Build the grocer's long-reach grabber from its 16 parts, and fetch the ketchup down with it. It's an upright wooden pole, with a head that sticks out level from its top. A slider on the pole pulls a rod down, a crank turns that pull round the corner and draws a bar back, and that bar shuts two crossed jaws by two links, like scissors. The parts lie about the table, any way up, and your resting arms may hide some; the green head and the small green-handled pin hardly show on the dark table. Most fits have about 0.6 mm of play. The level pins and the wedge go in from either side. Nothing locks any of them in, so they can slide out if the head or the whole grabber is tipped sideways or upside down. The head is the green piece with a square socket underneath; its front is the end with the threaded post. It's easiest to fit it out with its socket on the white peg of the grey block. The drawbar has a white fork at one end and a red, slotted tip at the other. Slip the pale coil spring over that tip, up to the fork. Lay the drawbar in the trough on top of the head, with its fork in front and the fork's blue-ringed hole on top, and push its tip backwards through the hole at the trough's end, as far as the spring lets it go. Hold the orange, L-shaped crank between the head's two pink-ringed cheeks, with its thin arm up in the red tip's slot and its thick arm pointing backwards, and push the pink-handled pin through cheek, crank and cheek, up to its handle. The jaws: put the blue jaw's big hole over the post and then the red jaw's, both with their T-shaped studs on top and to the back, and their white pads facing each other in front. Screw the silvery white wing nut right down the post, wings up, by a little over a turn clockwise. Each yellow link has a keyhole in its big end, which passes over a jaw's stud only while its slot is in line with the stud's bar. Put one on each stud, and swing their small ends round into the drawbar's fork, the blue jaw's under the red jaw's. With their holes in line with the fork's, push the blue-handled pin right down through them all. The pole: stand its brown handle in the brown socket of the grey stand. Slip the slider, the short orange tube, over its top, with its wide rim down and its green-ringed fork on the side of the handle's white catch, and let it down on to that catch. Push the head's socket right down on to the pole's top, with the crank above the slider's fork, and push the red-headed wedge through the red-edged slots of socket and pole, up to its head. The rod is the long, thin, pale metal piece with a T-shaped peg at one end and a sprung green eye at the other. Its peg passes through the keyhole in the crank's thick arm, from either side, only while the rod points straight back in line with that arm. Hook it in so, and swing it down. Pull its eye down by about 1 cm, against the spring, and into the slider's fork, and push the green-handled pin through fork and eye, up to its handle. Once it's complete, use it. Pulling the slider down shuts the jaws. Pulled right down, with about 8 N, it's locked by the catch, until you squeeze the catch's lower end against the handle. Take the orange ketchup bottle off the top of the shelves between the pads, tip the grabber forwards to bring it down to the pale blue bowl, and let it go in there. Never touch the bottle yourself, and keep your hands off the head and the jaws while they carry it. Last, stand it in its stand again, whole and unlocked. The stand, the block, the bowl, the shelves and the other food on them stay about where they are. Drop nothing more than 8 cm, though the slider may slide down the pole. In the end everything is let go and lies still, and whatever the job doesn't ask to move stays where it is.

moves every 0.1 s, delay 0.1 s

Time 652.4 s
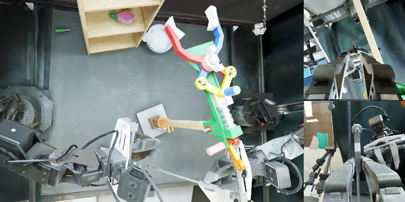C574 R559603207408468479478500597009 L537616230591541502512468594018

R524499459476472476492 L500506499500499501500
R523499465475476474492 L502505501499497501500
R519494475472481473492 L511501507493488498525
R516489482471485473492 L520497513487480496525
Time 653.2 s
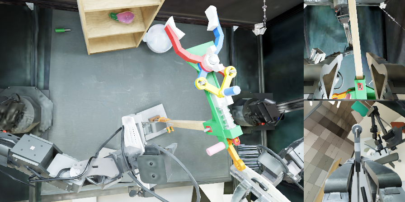C574 R570600190414496449466578552009 L545613238591533524478492597043

R493475512478505486492 L510490505496491493500
R491474515479507488492 L504496500500496497500
R488469518474508487492 L501498498
R488467521472508487492 L500499497
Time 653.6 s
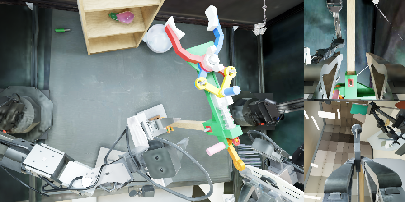C574 R568588195411500454494599510009 L550609241590526535463503593043

R487470524473508488492 L500500497
R489477523479507491492 L501500498
R490485520484506493492 L501500498
R491493520491504497492 L500500498
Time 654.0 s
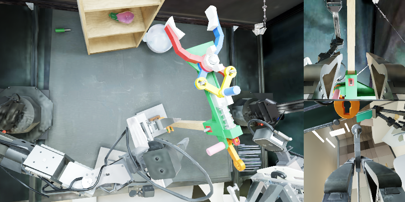C574 R564578203407500462509597478009 L550608241590526536463503593043

R490501520496502499492 L500501498
R491503518 L501501498
R492506515 L500501498
R495505508 L500501498
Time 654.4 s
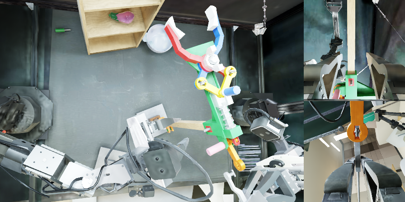C574 R562577209406499465509596473009 L550608241590526536463503593043

R497505503 L501501498
R498504500 L500501497
R499504500
R499504500 L500501497
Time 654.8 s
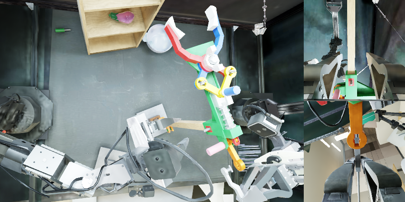C574 R561577211406499465510595471009 L550608241590525536463503593043

R499503500 L500500498
R499502500 L500501498
R499502500 L500500498
R499502500
R499502500
R499502500 L500500498
R499502500
R499502500
R499502500
R499502500
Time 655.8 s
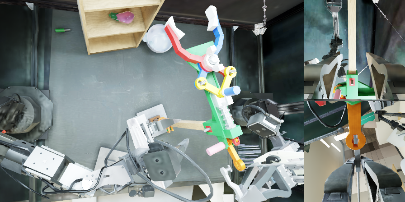C574 R561578211406499465510595471009 L550608241590525536463502593043

R499502500
hold
L504501501
L508503503
L514505506
L519505510
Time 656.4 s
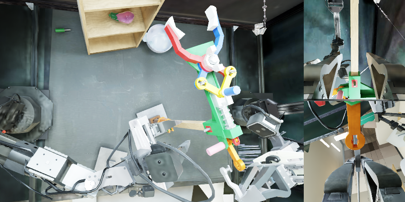C574 R561578211406499465510595472009 L551609240590525535464502593043

L521506513
L521505513
L518505511
L514503510
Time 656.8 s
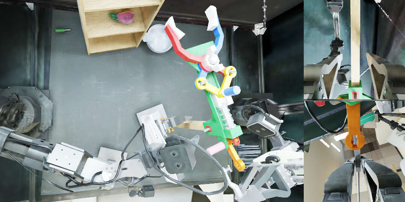C574 R561578211406499465510595472009 L558611242590525535463502593043

L508501508
L503500506
L500499505
L500500505
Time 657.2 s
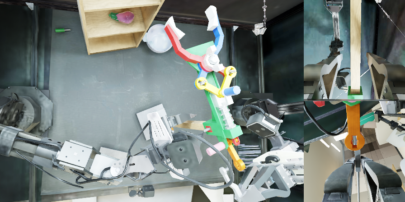C574 R561578211406499465510595472009 L561612243590525535463502593043

L500500505
L500500505
L500499506
L500499506
L500499505
L500499506
L500499505
L499500504
L499499502
L499499501
L499499501
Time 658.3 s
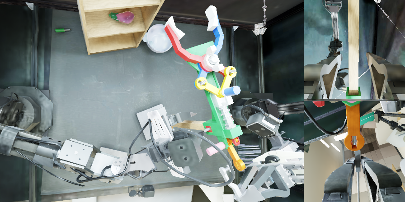C574 R561578211406499465510595472009 L561612244590525535463502593043

L499498501
L499499502
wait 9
L499499500500500500463
L499499500500500500463
L499499500500500500477
L499499501500500500492
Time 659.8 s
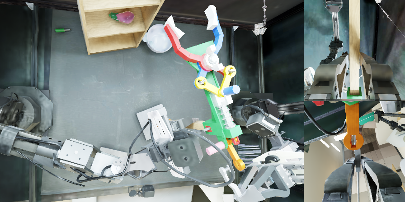C574 R561578211406499465510595472009 L561612244590525535463502593015

L499499502500500500492
L499499502500500500492
L499499502
L499499502
L499499502
L499500502
L499499502
L499500502
L499500502
L499500502
L499500502
L499499502
L499500502
L499500502
L499500502
R501499500 L499500502
R503497500500499499492 L499500502
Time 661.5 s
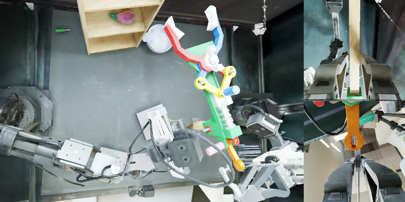C574 R561578211406499465510596472009 L561612244590526535464502593016

R505495501
R507493501499498500492
R507490501
R507490502
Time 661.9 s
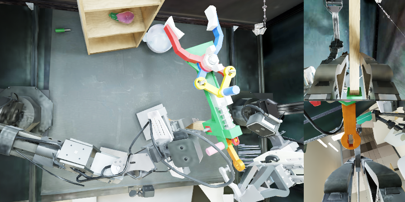C574 R562579210407501463512595473009 L561612244590526534464502593016

R505492502
R504493501
R503494502
R503494502
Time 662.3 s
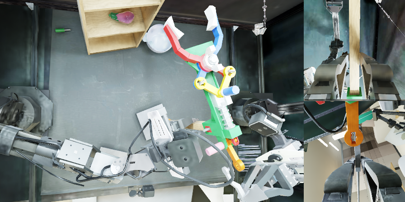C574 R563578211407501463512595472009 L561612244590526534464502593016

R502495501
R502495501
R502495500
R502495500
R502495501
R502495501
R502495501
R502495501
R502494501
R502495500
R502495501
R502496501
R502496500
R501496500
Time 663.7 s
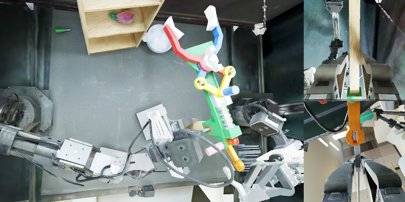C574 R563578211407500463512595472009 L561612244590526534464502593016

R501496500
R501496500
R501497501
R501497500
R501498501
hold
R501498501
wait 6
R498499499
R496499499
R495500498
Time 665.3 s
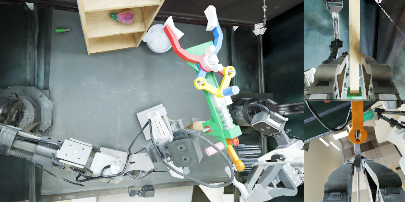C574 R563577211407499463511595472009 L561612244590526534464502593016

R493502498
R497502499
R500502500
R501502500
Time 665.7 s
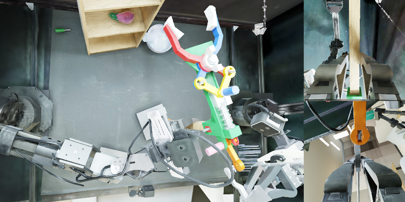C574 R563576211407499463511595472009 L561612244590526534464502593016

R502502501
R501502501
R500504500
R499505500
R500505499
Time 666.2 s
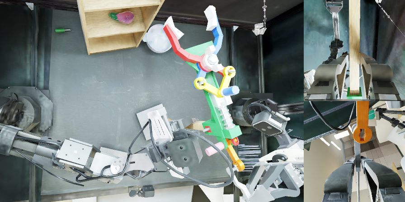C574 R563575211407499463510595471009 L561612244590526534464502593016

R499505499
R499505499
R499505499
R499505499
R499505499
R499505499
R499505499
R499505499
R499505499
R499505499
R499505499
R500504499
R500504499
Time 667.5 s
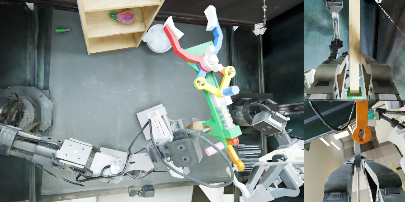C574 R563576211407499463510595472009 L561612244590526534464502593016

hold
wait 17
R498500499
R497500498
R495501498
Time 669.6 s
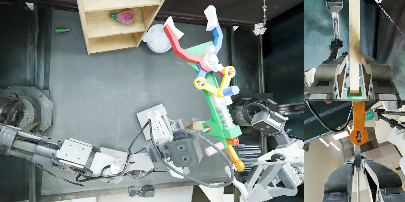C574 R563577211407500463511595472009 L561612244590526534464502593016

R495501497
R497500498
R501498499
R502498500
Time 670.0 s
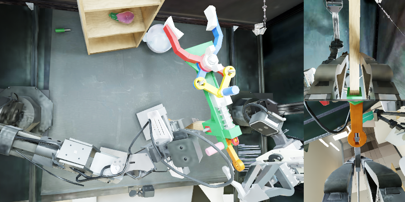C574 R562577211407500463511595472009 L561612244590526534464502593016

R503498500
R503498499
R502500499
hold
hold
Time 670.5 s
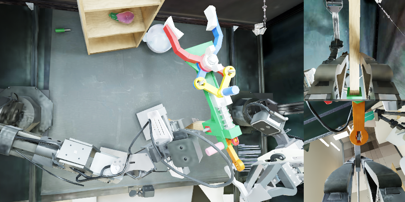C574 R563577211407500463511595472009 L561612244590526534464502593016

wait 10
R501500500
hold
R504500501
R505500502
R505500503
R506500503
R506501503
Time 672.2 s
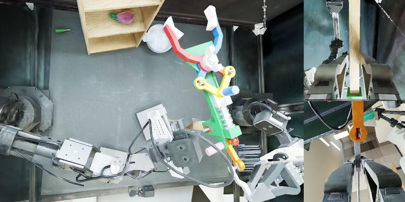C574 R565576212407499463511595471009 L561612244590526534464502593016

R505501503
R506500503
R506500503
R506498503
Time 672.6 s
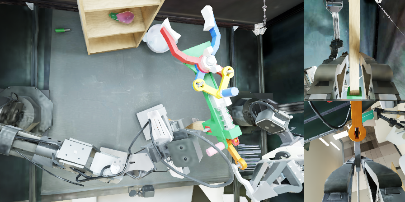C574 R566577212407500463511595472009 L561612244590526534464502593016

R504499503
R503499502
R502499501
hold
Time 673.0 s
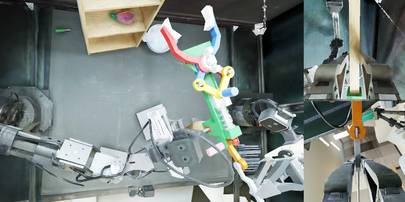C574 R568577213407499463511595472009 L561612244590526534464502593016

hold
hold
hold
hold
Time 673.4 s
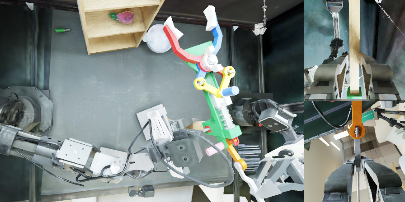C574 R568577213407499463511595472009 L561612244590526534464502593016

R500502500503500501492
R500503500505500501492
R500504499508500503492
R500505499510500504492
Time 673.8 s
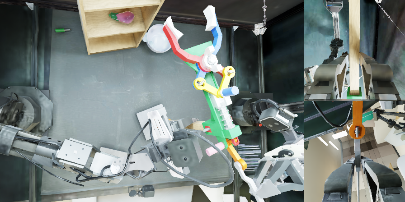C574 R568577213407500463510596476009 L561612244590526534464502593016

R500506499512500505492
R500506499513499505492
R500506499513500505492
R500507499513500505492
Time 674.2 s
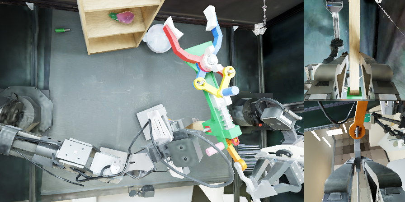C574 R568579212407500463504600491009 L561612244590526534464502593016

R499509500517500507492
R499510500521500508492
R499511502524500509492
R499512502525500510492
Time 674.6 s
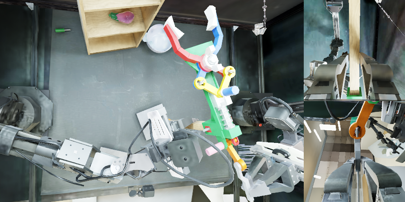C574 R568583212407501463495599515009 L561612244590526534464502593016

R498512503526500510492
R498512504526500510492
R498511506526499510492
R498510506526499510492
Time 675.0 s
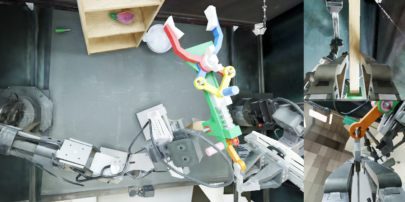C574 R567588214407502463482586549009 L561612244590526534464502593016

R498508507525500509492
R498509507525500509492
R498508508526499509492
R498506509525499510492
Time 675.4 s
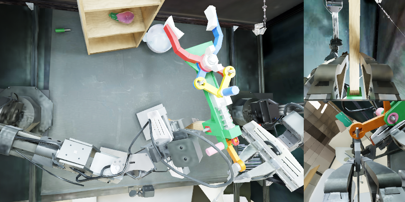C574 R566591217407502463473564572009 L561612244590526534464502593016

R497505510525499510492
R497504509525499509492
R497503509524499509492
R496503509525499509492
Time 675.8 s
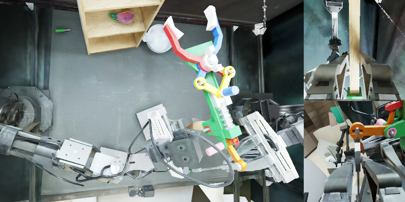C574 R565593222407503464466527590009 L561612244590526534464502593016

R496502506520499507492
R498501504515499505492
R498501501507498503492
hold
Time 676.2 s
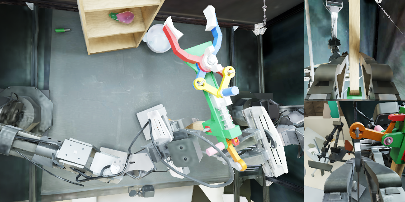C574 R563594225406503465465500594009 L561612244590526534464502593016

R500500497
R500500496
R499500497
R500500497
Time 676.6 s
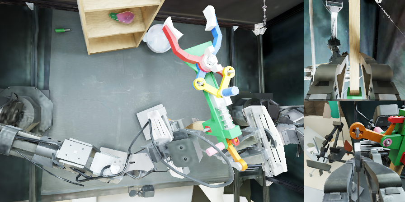C574 R563594225407502464464498593009 L561612244590526534464502593016

R500501497
R500500496
R500501496
R500501496
R500501497
R500500497
R500501496
R500500496
R500501496
R500500496
R500501496
R500501497
R500501496
R500501496
R499501497
R500501496
R500501497
R500501496
R500501496
R500501496
R500501496
R500501497
R500501496
R500500497
R499501497
R500500497
R500500497
R500500497
R500500497
R500500497
R500500497
R500500498
R500500497
R500499498
R500499498
R500500498
R500500498500500499514
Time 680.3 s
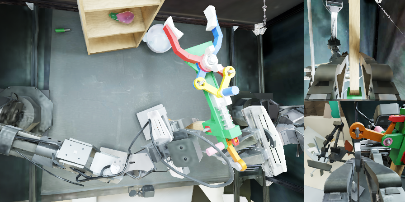C574 R563594225407503464464499593009 L561612244590526534464502593016

R500499498500500500514
R500499498500500500511
R499498503
R499498504
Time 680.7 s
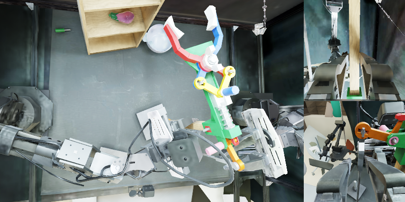C574 R564595223407504463463499593021 L561612244590526534464502593016

R499497504
R499497504
R499498504
R499498504
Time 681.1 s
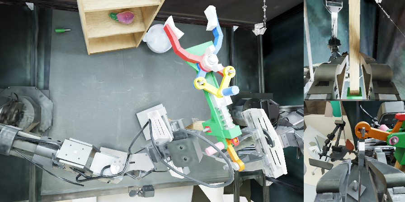C574 R564595223407504463463499593022 L561612244590526534464502593016

R499497504
R499497504
R499497504
R499498504
R499498504
R499498504
R499497503
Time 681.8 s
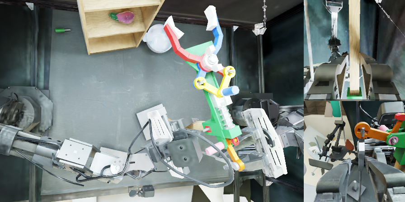C574 R564595224407504463463499593022 L561612244590526534464502593016

R499498504
R499498503
R499498503
R499498504
R499497504
R499498503
R499498503
R499498503
R499498504
R499498503
R499498503
R499498503
R499498504
R499498504
R499498502
R499498503 L500500500500500500518
R499498502 L500500500500500500518
R499498502 L500501499500500500513
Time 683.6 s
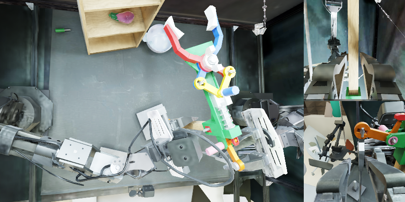C574 R564595224407504463463499593022 L561612245590525535463502593025

R499498502 L501502494
R499498502 L501501493
R499498502 L501502493
R499499502 L501502493
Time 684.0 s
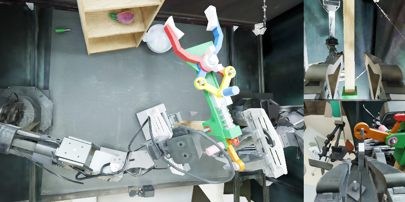C574 R564595224407503463463499593022 L561611246590525536462502593032

R499499502 L501502493
R499500502 L501502493
L501502493
R499500502 L501502494
R499501502 L501502494
R499500502 L501502494
L501502495
R499500502 L501502496
R499501502 L501502496
R499500502 L501502496
L501502496
L501502496
L501502496
L501502496
L501502497
L501502497
L501501497
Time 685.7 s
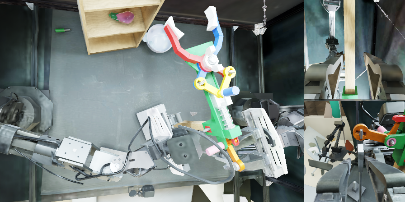C574 R563594224407503463463499593022 L561611246590525536462502593032

L501502497
L501502498
L501502498
L501502498
L501502499
hold
R504501501 L496500497
R508499503 L491498496
R517499507 L479496493499500501500
R524501509 L467493492498499501500
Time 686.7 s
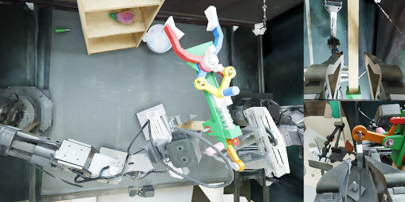C574 R565593225407502463463499593022 L560611244590526535463502593032

R526503509 L457505493489496506500
R524504508 L451517494481493510500
R515505505 L446533494472490517500
R506507502 L444543492467489521500
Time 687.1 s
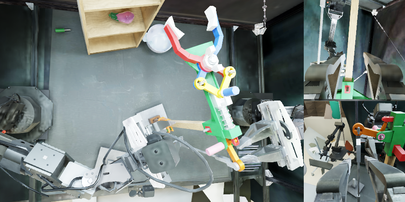C574 R573592228407502464464499593022 L545614240586538535458514589032

R501507500 L443546496465486523500
R500507500 L443546501466484524500
R500507500 L446542515469478522500
R500507500 L450539529471471521500
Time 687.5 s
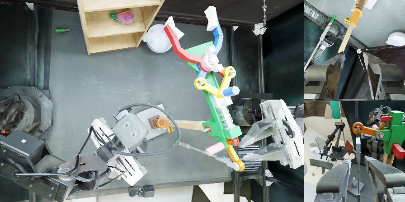C574 R574592228407502464464499593022 L526629237567570524438536569032

R500506500 L456533542475465518500
R499506500 L459530548478462516500
R499506500 L461527551481460513500
R500506500 L461526551482459511500
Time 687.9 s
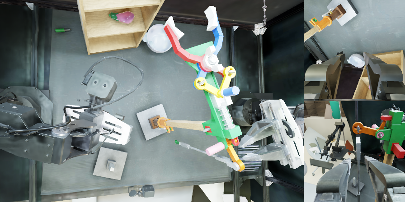C574 R574592228407502464464499593022 L510639251543588522411538524032

R499506500 L461524550484458509500
R499507500 L460523549486457509500
R499506500 L458522546487456508500
R500506500 L457522543487456507500
